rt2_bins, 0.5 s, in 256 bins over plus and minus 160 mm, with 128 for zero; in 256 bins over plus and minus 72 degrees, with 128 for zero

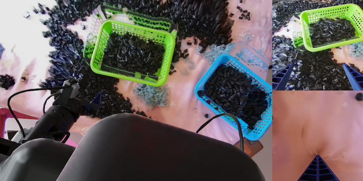R 124 -182 19, 48 13 -87, 26 -97 0, 1. L 235 219 157, 79 -12 -60, -15 -99 0, 103. Camera 139 9 1035, 15 5 -99, 29 -96 0

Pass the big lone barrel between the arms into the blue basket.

0 129 128 126 128 128 128 218 128 128 128 128 128 128 0
